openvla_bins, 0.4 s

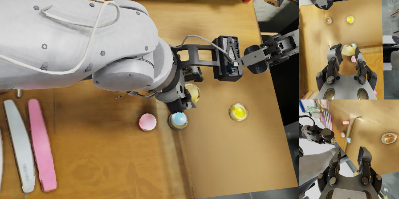R 195 -76 719, -87 34 35, 35 -7 93, 53. L 72 -11 668, 44 22 87, 7 96 -28, 37. Camera 704, 28 -31 -91

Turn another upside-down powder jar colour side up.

122 135 106 107 92 150 114 136 115 117 129 183 113 0
